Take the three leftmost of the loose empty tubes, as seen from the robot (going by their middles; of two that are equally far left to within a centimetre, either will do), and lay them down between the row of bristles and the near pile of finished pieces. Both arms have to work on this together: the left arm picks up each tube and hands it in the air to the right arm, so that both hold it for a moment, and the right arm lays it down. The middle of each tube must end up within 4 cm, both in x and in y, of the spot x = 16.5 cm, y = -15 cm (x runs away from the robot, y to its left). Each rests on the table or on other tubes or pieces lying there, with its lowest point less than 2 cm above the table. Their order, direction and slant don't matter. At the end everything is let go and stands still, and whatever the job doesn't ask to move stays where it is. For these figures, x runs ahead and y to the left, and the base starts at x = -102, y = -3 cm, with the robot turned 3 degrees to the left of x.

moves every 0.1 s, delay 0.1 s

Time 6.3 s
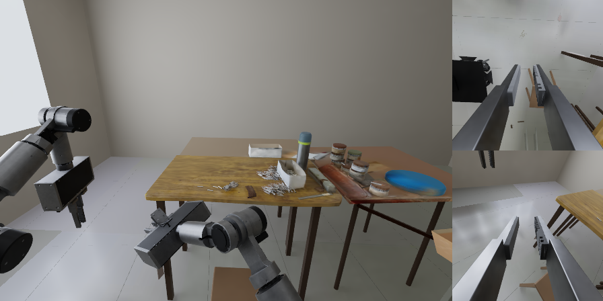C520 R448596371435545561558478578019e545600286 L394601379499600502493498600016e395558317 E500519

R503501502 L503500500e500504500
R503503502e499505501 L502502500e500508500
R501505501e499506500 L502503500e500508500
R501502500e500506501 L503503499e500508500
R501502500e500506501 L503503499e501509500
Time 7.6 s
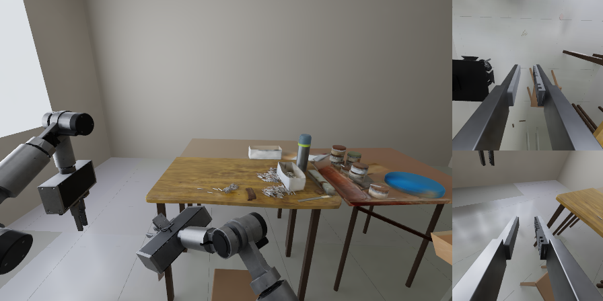C520 R448605373436546562559478577019e544606286 L395609382500600501495499600016e394563320 E500519

B517496496
B518495495
B518495495
B518495495
B518496495
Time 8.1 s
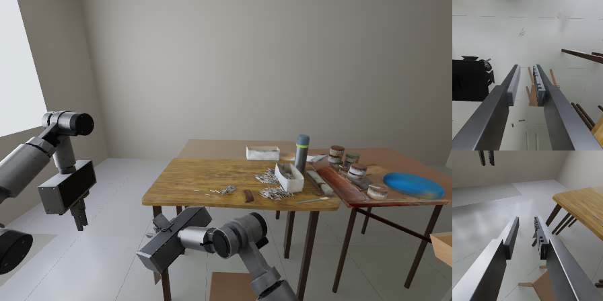C520 R449603376435546561559479578019e545604290 L395607384500600501494499600016e395561322 E500519

B518496496
B518496496
B518495495
B518495495
B518495495
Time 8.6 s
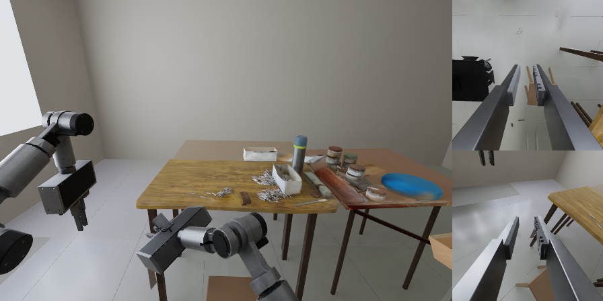C519 R449603375435546561559479578019e546605289 L396607384500600501494499600016e395562322 E500519

B518495495
B518495495
B518495495
B518496495
B518496496
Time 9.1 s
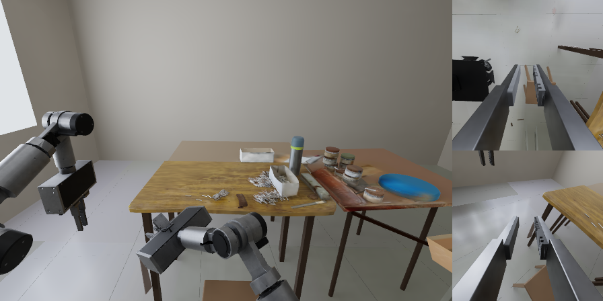C520 R449604376436546561559479578019e545605289 L395608384500600501494499600016e394562322 E500519

B518496496
B518495495
B519495495
B519495495
B519495495
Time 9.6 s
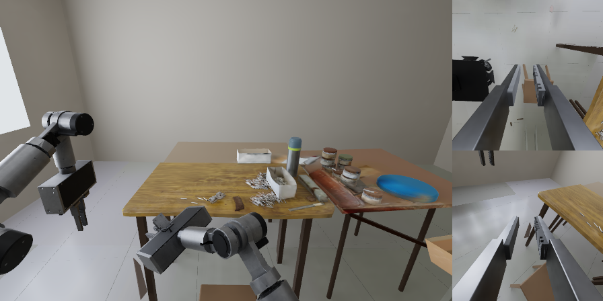C520 R448606373435546561559479578019e544607287 L394609381500600501494499600016e394564320 E500519

B518495495
B518495496
B518496496
B518496495
B518496495
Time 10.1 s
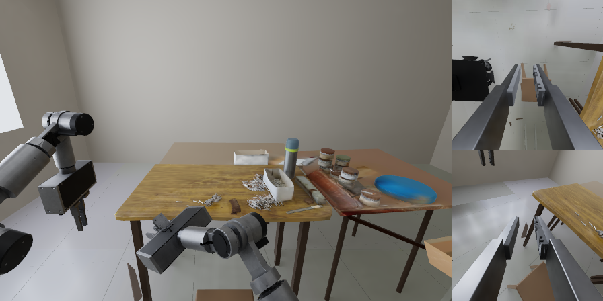C520 R448607373436546562559479578019e544608286 L394610382500600501495499600016e394565320 E500519

B518495495
B518495495
B518495496
B518495496
B518496495
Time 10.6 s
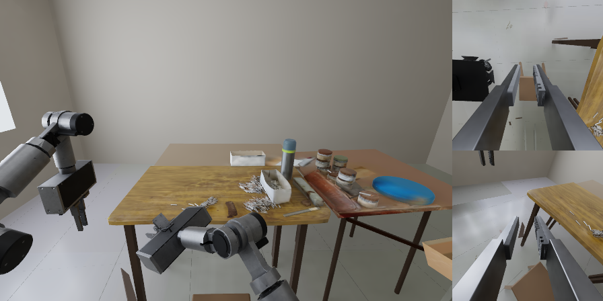C519 R446606375436546562559479578019e542608288 L393610384500600501495499600016e392565322 E500519

B518496495
B518496495
B518495495
B518495495
B518495496
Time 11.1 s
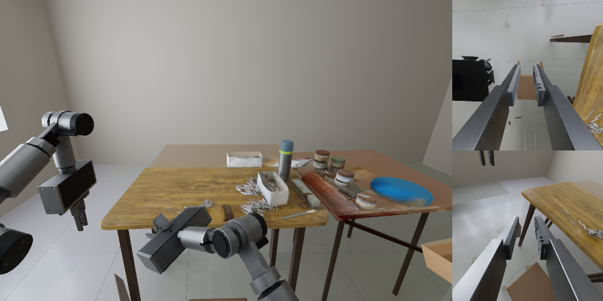C519 R447605372435546561558479579019e544606286 L393609379499600501493499600016e393563318 E500519

B518495496
B518496495
B518496495
B519496495
B519495495
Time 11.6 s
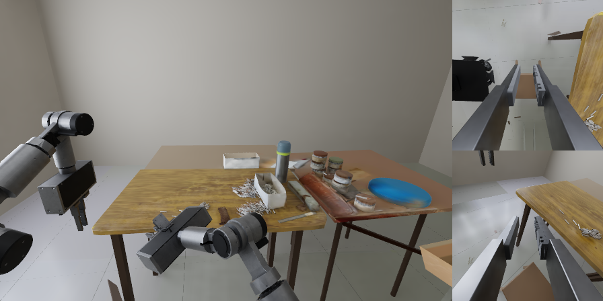C519 R450602373435546561558479578019e547603287 L396606381499600501494499600016e396561319 E500519

B519495496
B518495496
B518495495
B518496495
B518496495
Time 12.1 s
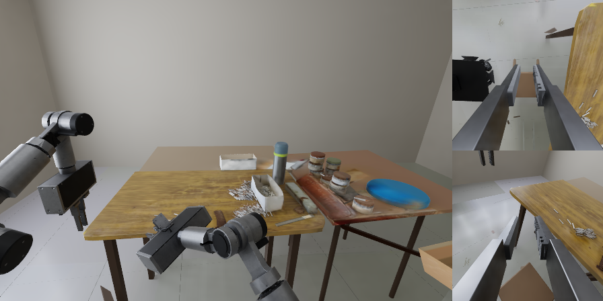C520 R449604373435546561558479579019e546605287 L395608381499600501493499600016e395562319 E500519

B518496495
B518495495
B518495496
B518495496
B518495495
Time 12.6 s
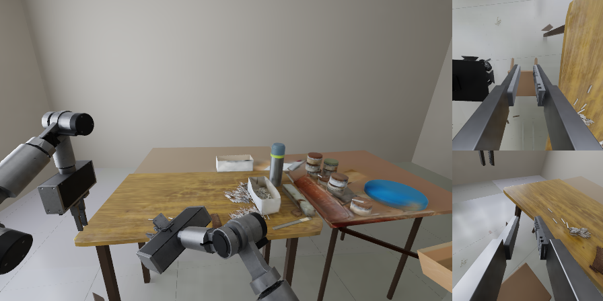C520 R447605376437546562560479577019e542606288 L394608385500600501496499600016e392563323 E500519

B518496495
B518496495
B518496495
B518495495
B518495496
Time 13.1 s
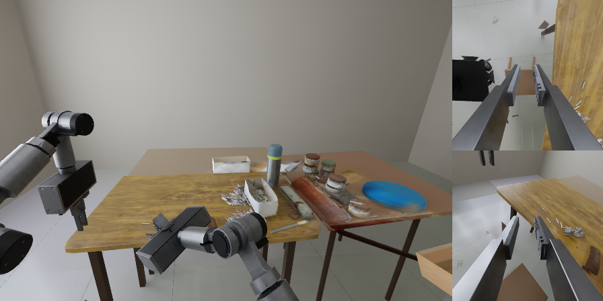C520 R448612372435546560558479579019e545613287 L394615380499600501493499600016e394570318 E500519

B518495496
B519496495
B519496495
B519496495
B518495495
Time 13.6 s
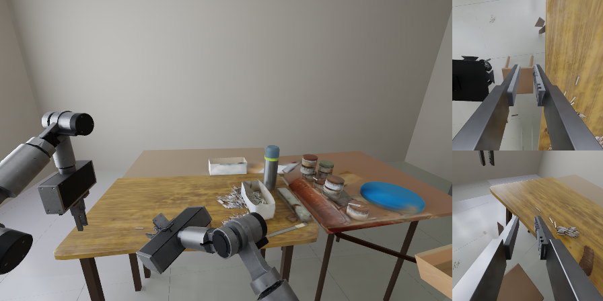C519 R446604375436546561559479578019e542605288 L392607383500600501494499600016e392562321 E500519

B518495495
B518495496
B518496496
B518496495
B518496495
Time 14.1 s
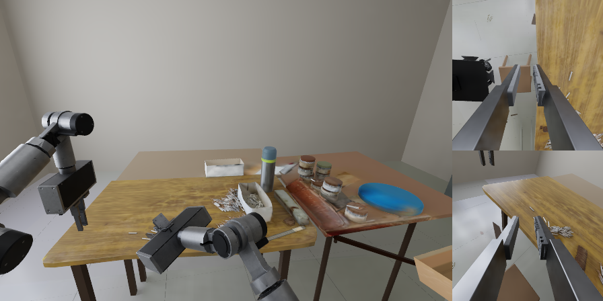C520 R450607373436546561559479578019e546608286 L396610382500600501495499600016e395565320 E500519

B518495495
B518495495
B518495496
B518495496
B518496495
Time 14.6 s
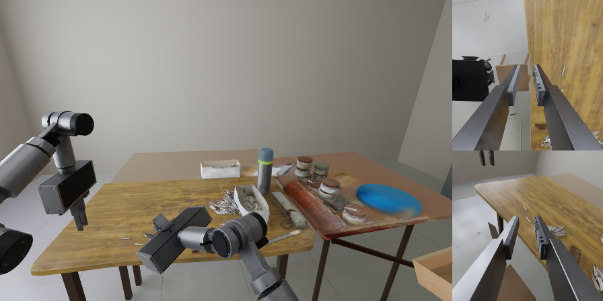C520 R450604374436546561559479578019e547605287 L397608382500600501494499600016e396563320 E500519

B518496495
B518496495
B518496495
B518495495
B519495496
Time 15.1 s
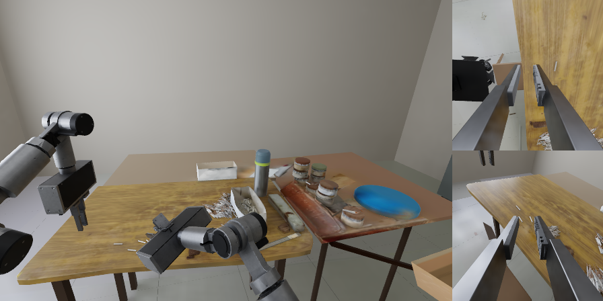C520 R448606373435546561558479578019e545607287 L394610381499600501494499600016e394564320 E500519

B519495496
B519496495
B518496495
B518496495
B518495495
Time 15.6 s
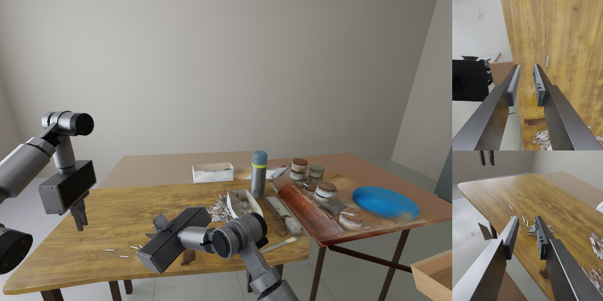C519 R450606375435546560558479579019e548607289 L396610382499600501493499600016e397564320 E500519

B518495496
B518495495
B518496495
B518496496
B518496495
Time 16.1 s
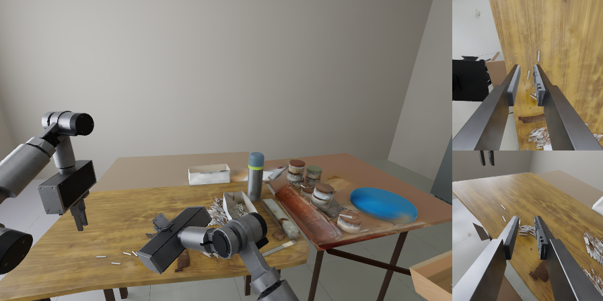C520 R451608372436546561559479578019e546609285 L397611381500600501495499600016e396566319 E500519

B518495495
B518495496
B518495495
B519496495
B519496496
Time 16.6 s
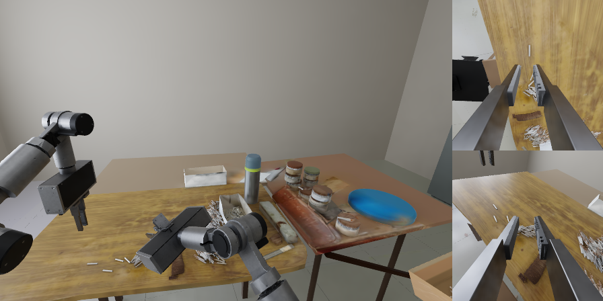C520 R449606375436546561559479578019e546607288 L396610383500600501494499600016e395564322 E500519

B519496495
B513497497
B508498498
hold
hold
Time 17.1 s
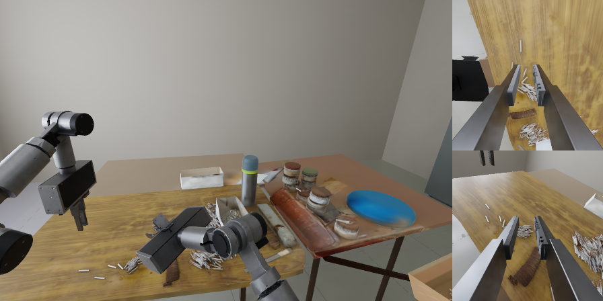C520 R450602374436546561559479578019e546604287 L397606382500600501494499600016e396562320 E500519

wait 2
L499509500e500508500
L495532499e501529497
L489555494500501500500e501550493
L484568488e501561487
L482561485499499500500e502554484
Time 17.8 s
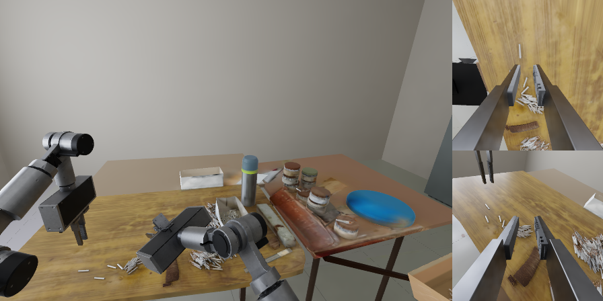C520 R450602374436546561559479578019e546604287 L393622381500600502495498600016e396574319 E500519

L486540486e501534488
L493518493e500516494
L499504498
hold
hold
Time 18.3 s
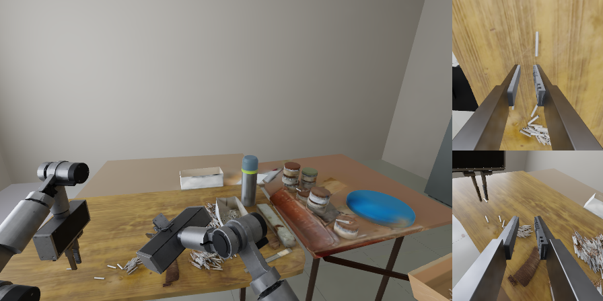C520 R450602374436546561559479578019e546604287 L389637377500600500494500600016e396589314 E500519

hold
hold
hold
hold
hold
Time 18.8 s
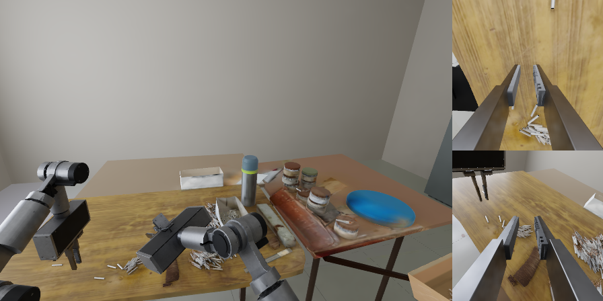C520 R450602374436546561559479578019e546604287 L389637377500600500494500600016e396588314 E500519

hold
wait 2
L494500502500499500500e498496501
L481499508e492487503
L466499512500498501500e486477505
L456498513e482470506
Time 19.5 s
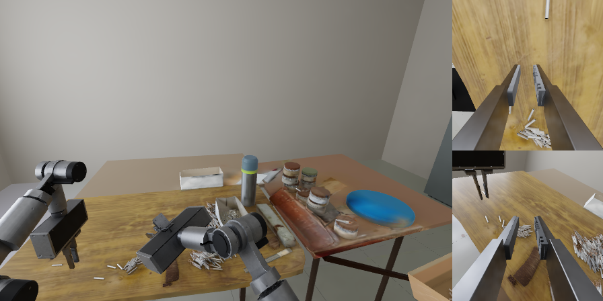C520 R450602374436546561559479578019e546604287 L384638379500600500494500600016e395585315 E500519

L454497509500498500500e480468504
L461497505501497500500e483473502
L477498503e490485500
L491498501e496492500
hold
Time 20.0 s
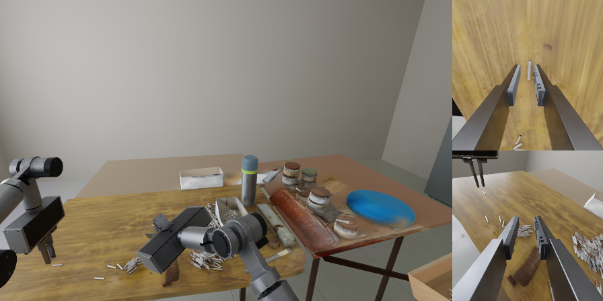C520 R450602374436546561559479578019e546604287 L365637382498600500490500599016e387574317 E500519

hold
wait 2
L500502500
L500503500500501499500
L500503500
L500503501
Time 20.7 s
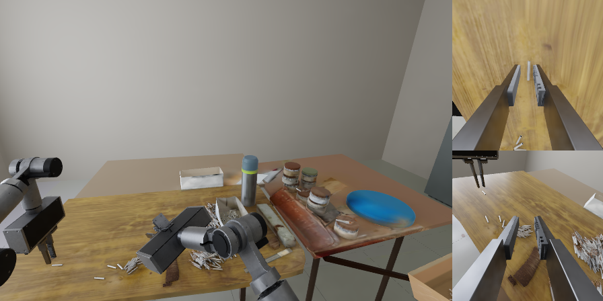C520 R450602374436546561559479578019e546604287 L365638382499600500491499600016e387573317 E500519

L500504501
L501504500500501500500
L500503500
L500503500
L500504500499501500500
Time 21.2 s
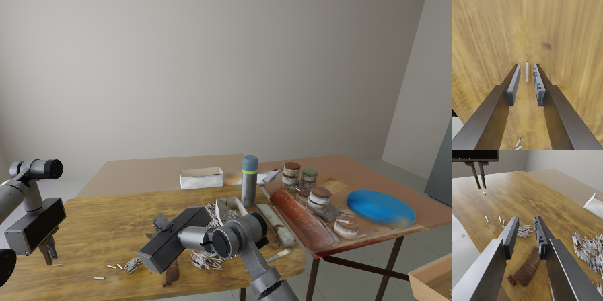C520 R450602374436546561559479578019e546604287 L365639383499600501492499600016e387573317 E500519

L500504501e494497499
L500503501e493502498
L501503500
L500504500500501500500
L500504500
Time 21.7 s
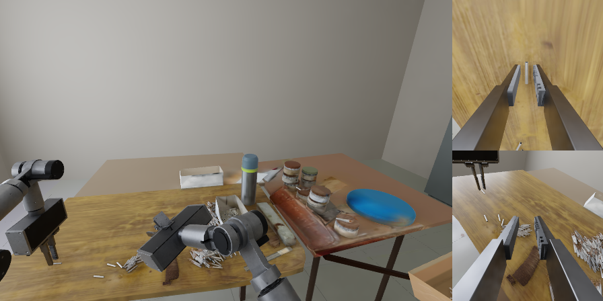C520 R451604375436546561559478578019e547606289 L366643384500600500493500600016e386574317 E500519

L500504500
L500504500
L501503500
L501502500
L500503500
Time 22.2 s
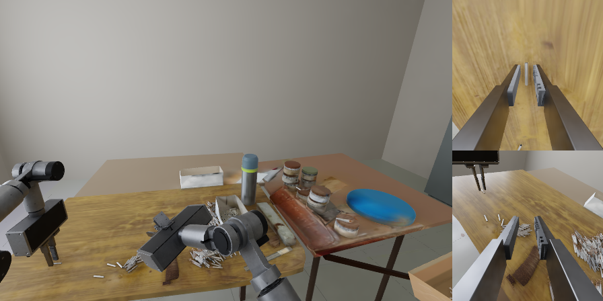C520 R451604375436546561559478578019e547606289 L366644384500600500493500600016e386574317 E500519

L500503500
L500503500
L500503500
L500503500e495500497
L500503500e495499497
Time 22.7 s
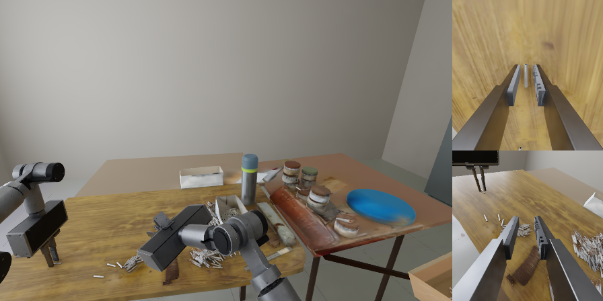C520 R451604375436546561559478578019e547606289 L366645384500600500494500600016e386575317 E500519

L500500500
L500500500
hold
hold
hold
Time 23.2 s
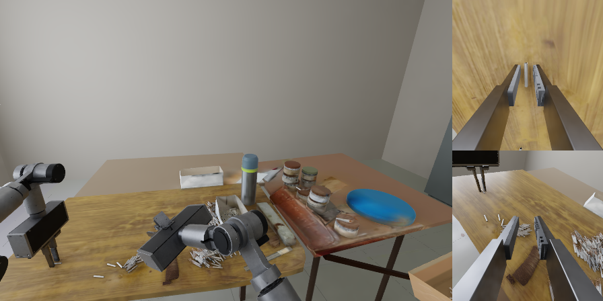C520 R451604375436546561559478578019e547606289 L366645384500600500494500600015e385575317 E500519

L500500500500500500495
L500501500500500500495
L500501500500500500493
L500500500500500500494
L500500500500500500495
hold
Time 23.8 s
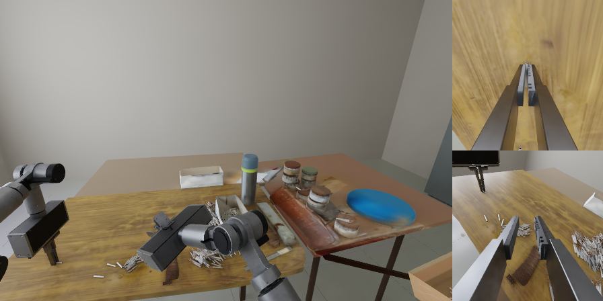C520 R451604375436546561559478578019e547606289 L366645384500600500494500600003e385575317 E500519

hold
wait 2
L505494500500500500505
L510488500
L517484499
L522481499
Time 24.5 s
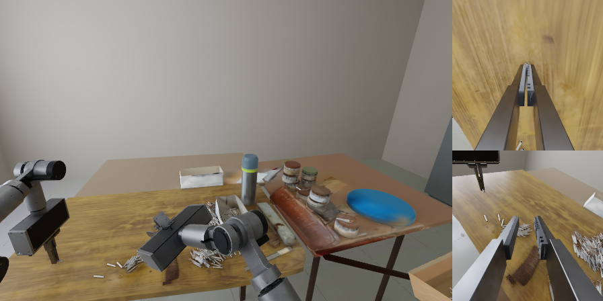C520 R451604375436546561559478578019e547606289 L369641384500600500493500600002e385576317 E500519

L513491499
L504499500
hold
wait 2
L516493504501505500500e508501502
L559475513504517498500e528501507
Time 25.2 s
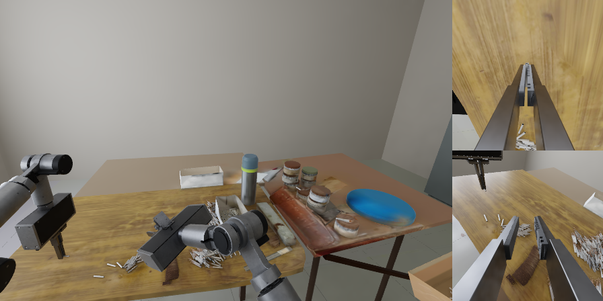C520 R451604375436546561559478578019e547606289 L375637383500600500495500600002e390577318 E500519

L607455516508531497500e553500510
L633439508511538496500e569498508
L632434492511538496500e571494503
L608441481510532496500e561493498
L567464482507519497500e540496496
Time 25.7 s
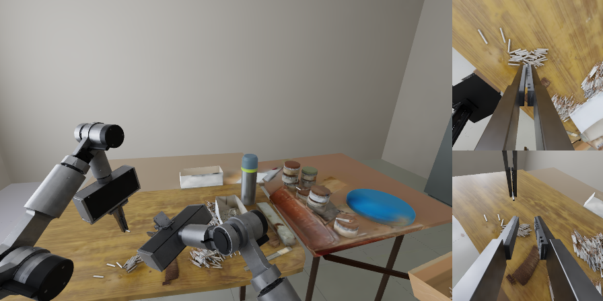C520 R452604375436546561559478578019e547606289 L432610385510599514550483585002e415576321 E500519

L525487492503507499500e515499498
L504499498
hold
hold
hold
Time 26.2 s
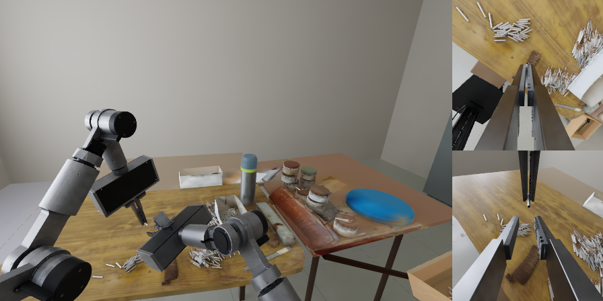C520 R451604375436546561559478578019e547605289 L443603382513598517559478578002e424575320 E500519

R498500502
R497499504
R497499504
R496499503
R497500502
R498499502
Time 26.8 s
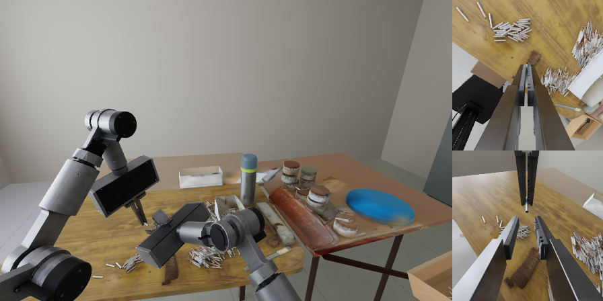C520 R450603377436546561559478578019e546604290 L443603382513598517559478578002e424575320 E500519

R497499502
R496499503
R497500503
R497499502
R496499502
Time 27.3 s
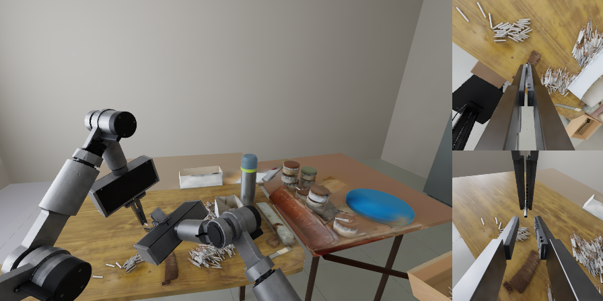C520 R449603378436546561559478578019e546602291 L443603382513598517559478578002e424575320 E500519

R496499503
R497499503
R497499502
R497500501
hold
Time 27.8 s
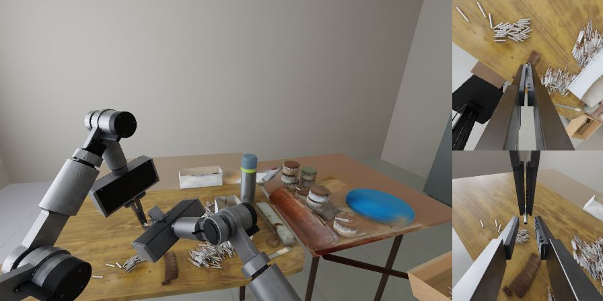C520 R447603379436546561559478578019e545600292 L443603382513598517559478578002e424575320 E500519

hold
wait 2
R501500501500500500495
R500500500500500500495
R500500500500500500491
R500501500500500500492
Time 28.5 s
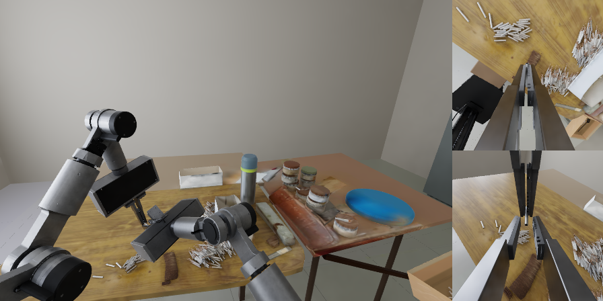C520 R447602379436546561559478578013e545599292 L443603382513598517559478578002e424575320 E500519

R500501500501500500494
R500500500500500500495
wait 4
R500501500500500500505
hold
hold
hold
L500500500500500500514
L500500500500500500512
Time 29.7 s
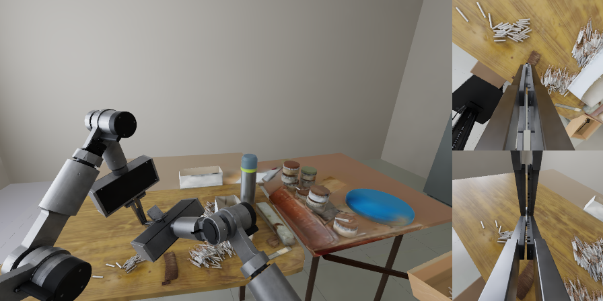C520 R446602379436546561559478578003e545599292 L443603382513598517559478578005e424575320 E500519

L500500500500500500506
hold
hold
hold
L494495504
L488489507
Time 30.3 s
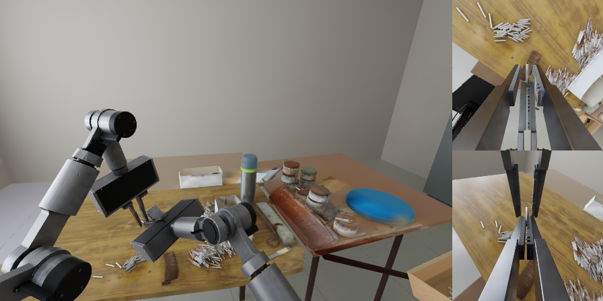C520 R446602379436546561559478578003e545599292 L442603382513598517559479578015e424575320 E500519

L491493504
L498498501
hold
hold
R512522516496505502500e507505503
R542569548487517505500e520511510
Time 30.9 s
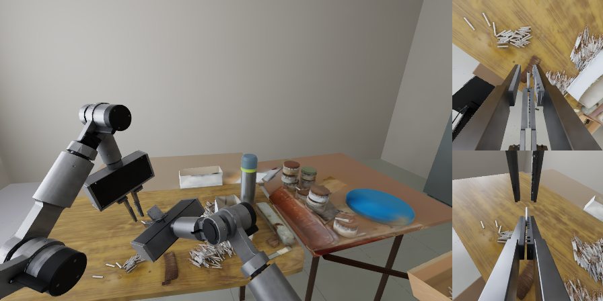C520 R447603380436546562560480577003e546600292 L439600383512598517559479578015e422572321 E500519

R571606567481526506500e529515514
R565589550485521504500e524512510
R531539520494509501500e511506504
R507509503
R500500500
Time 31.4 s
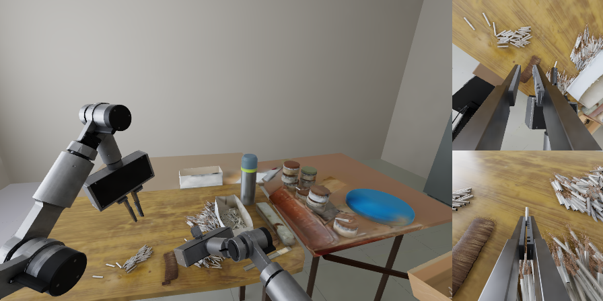C520 R470638401452556567581499559003e555604296 L439600383512598517559479578015e422572321 E500519

hold
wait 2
L490512500498495500500e497508499
L467543496494483501500e491529496
L441575488490471503500e484551490
L427590475487466505500e481560483
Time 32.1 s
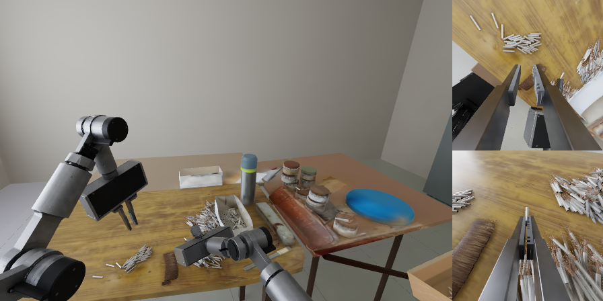C520 R470638401452556567581499559003e555604296 L430612382509599514545484588015e419579319 E500519

L430582467488468506500e482554480
L453553473492479505500e488535485
L481523487496492502500e495514493
L497504498
hold
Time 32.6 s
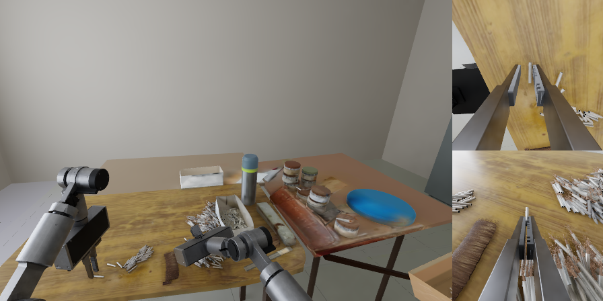C520 R470638401452556567581499559003e555604296 L406641371500600500508500600015e413599313 E500519

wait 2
R500502501 L500502501
R500503501 L500504501
R500503500 L500504500
R500503500 L500504500
R500504500 L500504501
